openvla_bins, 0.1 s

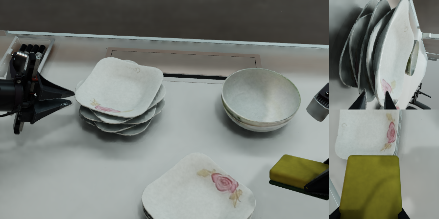R 209 91 495, -54 48 69, 62 -34 71, 47. L -191 -22 717, 82 1 57, 39 -75 -54, 18. Camera 609, 0 -68 -74

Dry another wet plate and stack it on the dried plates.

128 128 128 128 128 128 7 130 128 131 128 128 128 52
